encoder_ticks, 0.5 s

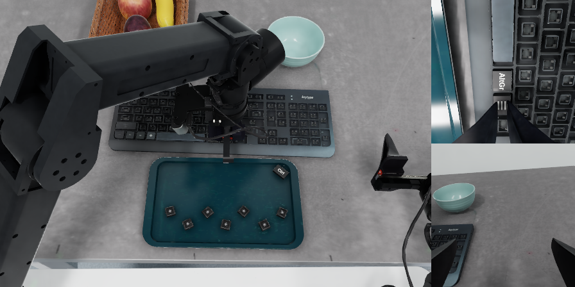R joints 1 1 0 -11 1 4, 239 -304 127, 97 0 -24, -2 -100 -7, 88. L joints -47 131 105 -61 -3 -133, 315 -19 26, 5 0 -100, 100 -4 5, 6. Camera -33 5 623, 48 0 -87, -1 -100 0
2058,2061,2048,1921,2057,2095,88,1513,3533,3244,1352,2019,530,6

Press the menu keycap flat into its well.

2058,2061,2048,1921,2057,2095,88,1497,3529,3288,1299,2023,578,23
